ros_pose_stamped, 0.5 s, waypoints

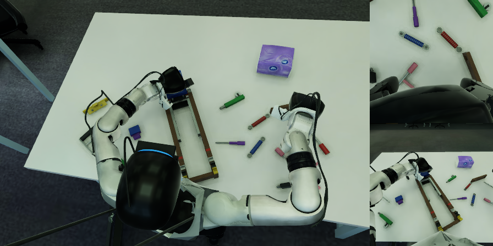R 314 -291 142, 1 29 -96, 100 -2 0, 87, tips -35 33 128, -37 134 123, -56 44 53. L 430 99 59, 24 11 -97, 44 -90 1, 76, tips 31 39 122, 35 129 124, 53 40 49. Camera -98 -164 902, 42 21 -88, 20 -97 -14
right_pose: {position: {x: 0.3144, y: -0.2908, z: 0.1418}, orientation: {x: -0.707, y: -0.692, z: -0.104, w: 0.102}}
right_gripper: {position: 0.0874}
right_thumb: {thumb_x: -0.0348, thumb_y: 0.0328, thumb_z: 0.1284}
right_index: {index_x: -0.0367, index_y: 0.1340, index_z: 0.1229}
right_middle: {middle_x: -0.0561, middle_y: 0.0439, middle_z: 0.0532}
left_pose: {position: {x: 0.4302, y: 0.0990, z: 0.0595}, orientation: {x: -0.966, y: -0.222, z: -0.128, w: 0.026}}
left_gripper: {position: 0.0757}
left_thumb: {thumb_x: 0.0312, thumb_y: 0.0394, thumb_z: 0.1223}
left_index: {index_x: 0.0345, index_y: 0.1290, index_z: 0.1244}
left_middle: {middle_x: 0.0527, middle_y: 0.0403, middle_z: 0.0487}

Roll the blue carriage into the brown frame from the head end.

right_pose: {position: {x: 0.3143, y: -0.2900, z: 0.1427}, orientation: {x: -0.706, y: -0.694, z: -0.101, w: 0.105}}
right_gripper: {position: 0.0928}
right_thumb: {thumb_x: -0.0347, thumb_y: 0.0336, thumb_z: 0.1286}
right_index: {index_x: -0.0365, index_y: 0.1333, index_z: 0.1230}
left_pose: {position: {x: 0.4243, y: 0.0977, z: 0.0595}, orientation: {x: -0.965, y: -0.226, z: -0.128, w: 0.025}}
left_gripper: {position: 0.0316}
left_thumb: {thumb_x: 0.0312, thumb_y: 0.0395, thumb_z: 0.1223}
